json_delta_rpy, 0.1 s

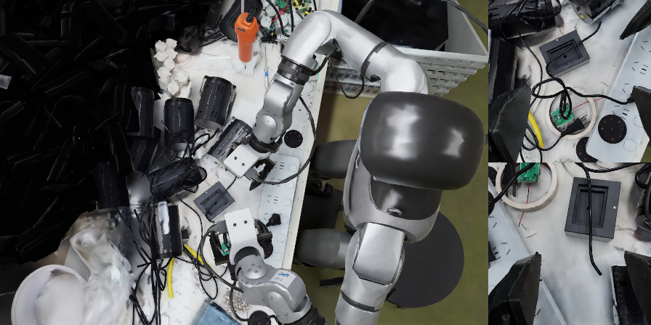R 250 28 98, 23 59 -78, 91 -41 -5, 64. L 227 144 166, 38 -51 -77, -86 -51 -8, 80. Camera 190 208 1061, 6 -22 -97, -96 -27 0

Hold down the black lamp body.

{"right": {"position": {"x": 1.3, "y": -5.4, "z": -0.4}, "rotation": {"roll": 0.5, "pitch": 0.1, "yaw": 0.3}, "grip": 0.82}, "left": {"position": {"x": 1.6, "y": -3.8, "z": -1.4}, "rotation": {"roll": 0.2, "pitch": 0.2, "yaw": -1.1}}}
